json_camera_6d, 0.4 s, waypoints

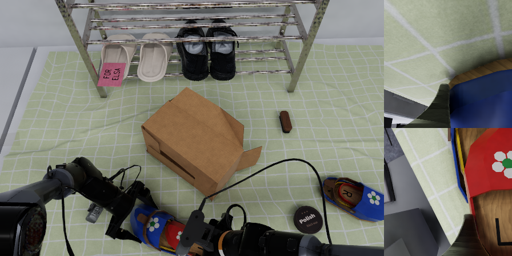R 21 273 679, -38 35 85, 41 -76 50, 54. L -121 240 743, 57 64 52, 40 -77 50, 82. Camera 777, 0 -54 -84
{"right": {"position": [0.021, 0.273, 0.679], "rotation": [-0.826, -0.544, -0.149, 0.412, -0.762, 0.500], "gripper": 0.054}, "left": {"position": [-0.121, 0.240, 0.743], "rotation": [-0.719, 0.083, 0.690, 0.396, -0.767, 0.505], "gripper": 0.082}}

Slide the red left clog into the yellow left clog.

{"right": {"position": [-0.019, 0.262, 0.695], "rotation": [-0.818, -0.553, -0.159, 0.416, -0.759, 0.501], "gripper": 0.013}, "left": {"position": [-0.121, 0.240, 0.743], "rotation": [-0.718, 0.084, 0.691, 0.396, -0.767, 0.504], "gripper": 0.043}}
